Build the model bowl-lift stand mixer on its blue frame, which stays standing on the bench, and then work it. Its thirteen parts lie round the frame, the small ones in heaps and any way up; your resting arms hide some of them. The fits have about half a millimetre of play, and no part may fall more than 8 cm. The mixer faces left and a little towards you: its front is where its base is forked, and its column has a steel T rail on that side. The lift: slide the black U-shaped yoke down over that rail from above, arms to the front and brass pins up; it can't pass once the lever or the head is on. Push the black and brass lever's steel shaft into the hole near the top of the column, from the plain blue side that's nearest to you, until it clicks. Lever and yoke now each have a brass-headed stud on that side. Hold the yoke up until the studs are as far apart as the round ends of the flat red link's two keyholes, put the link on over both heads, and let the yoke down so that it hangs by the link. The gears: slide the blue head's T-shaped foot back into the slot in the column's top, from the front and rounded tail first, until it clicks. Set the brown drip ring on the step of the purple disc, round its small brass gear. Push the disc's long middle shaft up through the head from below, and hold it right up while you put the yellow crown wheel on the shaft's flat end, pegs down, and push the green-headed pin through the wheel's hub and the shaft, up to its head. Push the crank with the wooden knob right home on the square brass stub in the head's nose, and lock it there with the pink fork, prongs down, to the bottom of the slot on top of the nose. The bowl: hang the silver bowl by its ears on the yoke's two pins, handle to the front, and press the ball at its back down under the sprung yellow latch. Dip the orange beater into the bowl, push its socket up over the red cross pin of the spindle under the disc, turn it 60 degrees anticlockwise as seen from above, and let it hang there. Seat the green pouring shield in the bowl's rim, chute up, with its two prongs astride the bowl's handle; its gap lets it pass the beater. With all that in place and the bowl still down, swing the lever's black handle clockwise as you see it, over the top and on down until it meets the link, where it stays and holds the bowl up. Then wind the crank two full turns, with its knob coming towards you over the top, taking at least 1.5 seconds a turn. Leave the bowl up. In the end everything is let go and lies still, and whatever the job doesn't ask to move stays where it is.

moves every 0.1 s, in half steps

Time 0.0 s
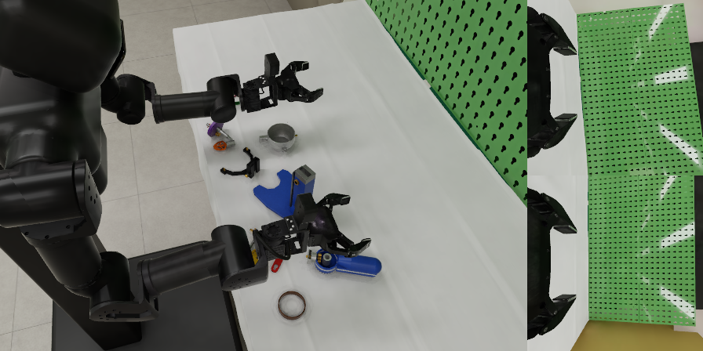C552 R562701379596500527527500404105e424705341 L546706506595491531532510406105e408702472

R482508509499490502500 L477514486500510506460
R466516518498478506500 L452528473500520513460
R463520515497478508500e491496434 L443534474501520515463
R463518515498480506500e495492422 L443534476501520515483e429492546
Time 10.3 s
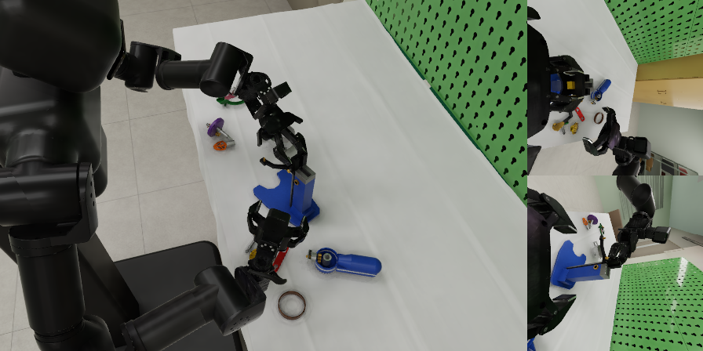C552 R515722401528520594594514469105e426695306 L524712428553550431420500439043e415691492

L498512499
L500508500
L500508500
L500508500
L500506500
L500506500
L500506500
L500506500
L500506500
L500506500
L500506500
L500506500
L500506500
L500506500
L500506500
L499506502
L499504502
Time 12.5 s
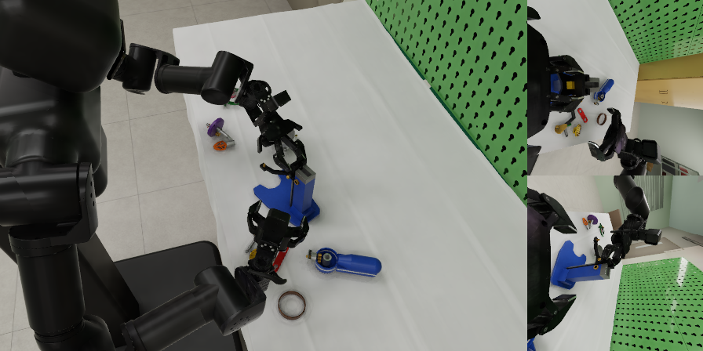C552 R515722401528520594594514469105e426695306 L524719428553550431420500439043e414692491

L498580499
L500500500
L500500500500500500490
L506470496498504493490
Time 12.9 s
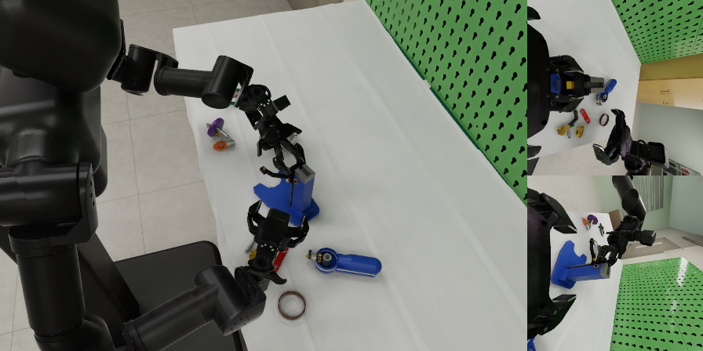C552 R515722401528520594594514469105e426695306 L524722429552550431420500440043e413692491

L504490495
L503488497
L503490497
L503490497
L503490497
L503490497
L503490497
L501492496
L501494496
L501498496
L501502496
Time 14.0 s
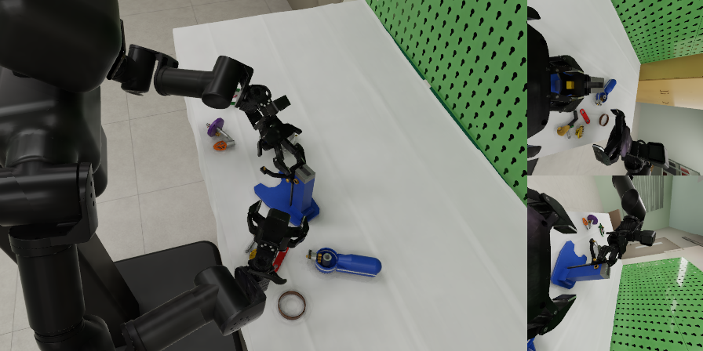C552 R515722401528520594594514469105e426695306 L524722429553550431420500440043e413692491

L503510497
L501518496
L501528498
L501532498
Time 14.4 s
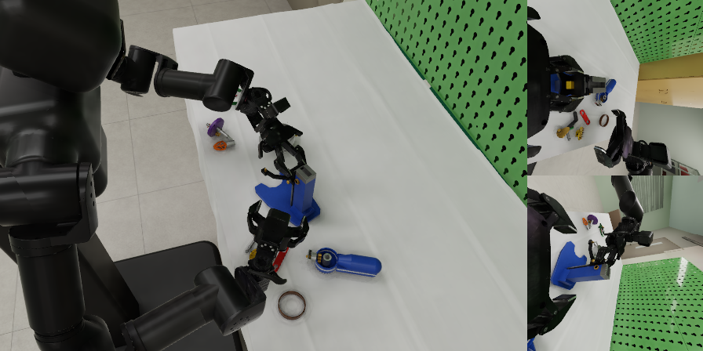C552 R515722401528520594594514469105e426695306 L525724428553548430420501440043e413693490

L499542497
L498550499
L496556499
L496556499
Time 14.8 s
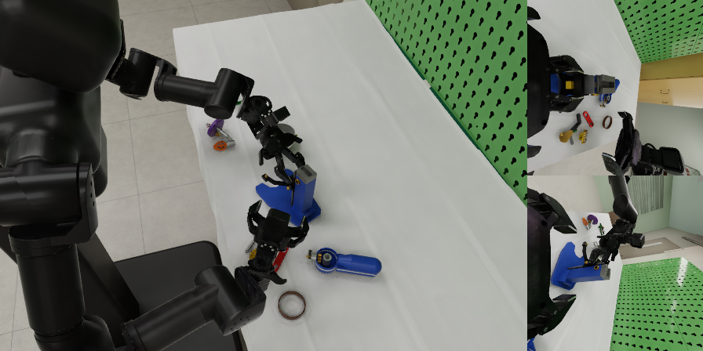C552 R515722401528520594594514469105e426695306 L525732428553548430420502440043e413694488

L496556499
L496558499
L496552501
L496548501
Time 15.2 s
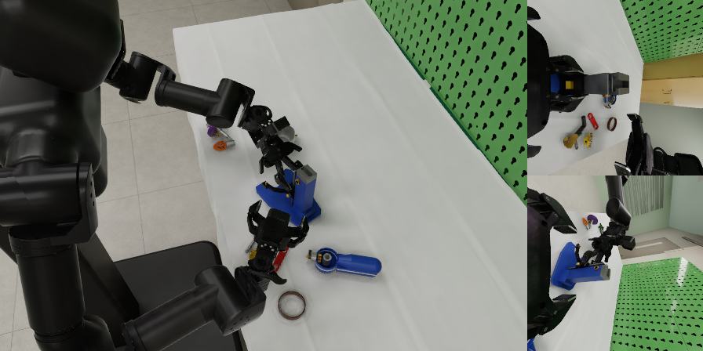C552 R515722401528520594594514469105e426695306 L525740428553548430420502440043e413695486

L496540501
L496534501
L496528501
L496526501
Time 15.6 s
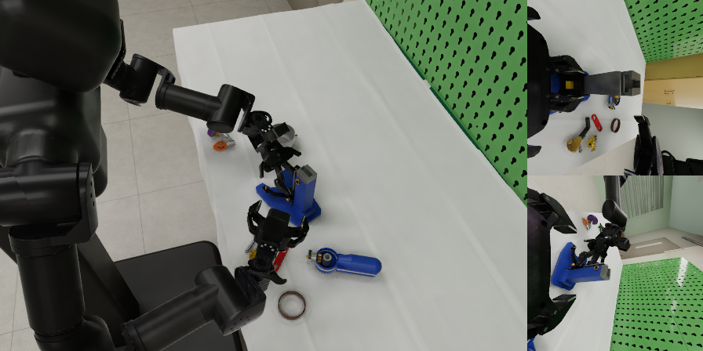C552 R515722401528520594594514469105e426695306 L525745428553549431420501440043e414696484

L496520501
L496520501
L496520501
L496520501
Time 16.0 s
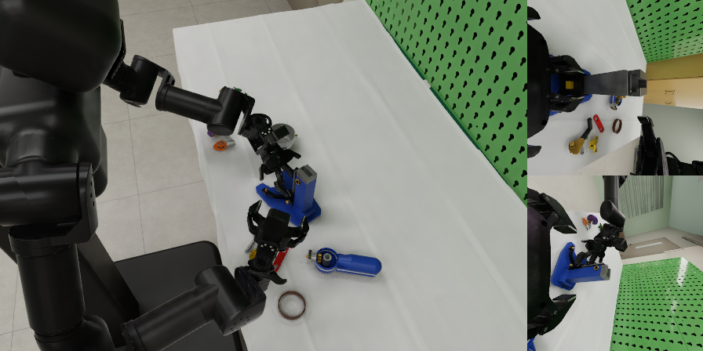C552 R515722401528520594594514469105e426695306 L525748428553548431420501440043e414696483

L496516501
L496510501
L496508501
L496508501
L496508499
L496508499
L496506501
L496506501
L496506499
L496504499
L496504499
L496504499
L498504499
L498504499
L496504499
L498504499
L498504499
L498504499
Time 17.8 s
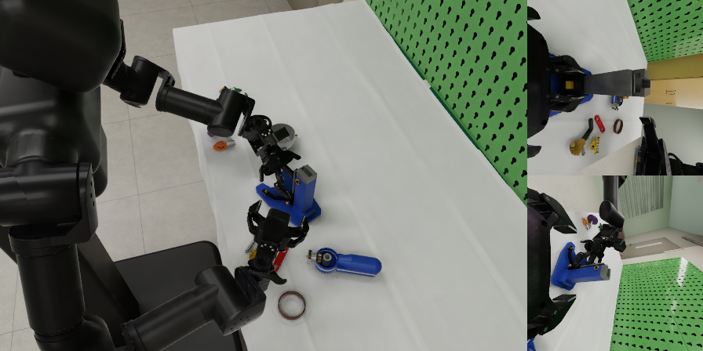C552 R515722401528520594594514469105e426695306 L525749428553549431420501440043e414696483

L498502499
L496502499
L496502499
L498502499
L498502499
L498502499
L498502499
L501498498
L503492497499502497490
L503492497499502497518
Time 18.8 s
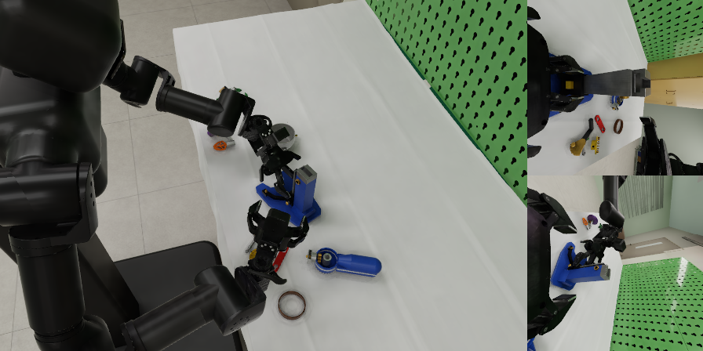C552 R515722401528520594594514469105e426695306 L525749428553549431420501440044e414696483

L503494499499500497518
L504492499501500498514
L506492500
L506490500
